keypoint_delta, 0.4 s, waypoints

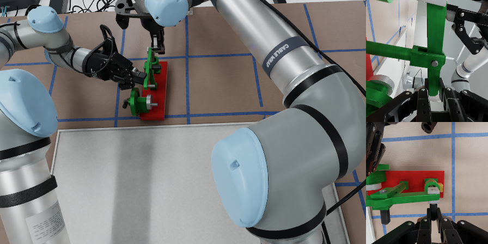R -92 653 540, 3 100 0, 2 0 100, 12. L -139 636 422, 93 -7 -36, 1 -98 20, 20. Camera 792, -3 91 41, 100 4 0

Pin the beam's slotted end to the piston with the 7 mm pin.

R495500500500500512499500488 L500500500500519496500481504
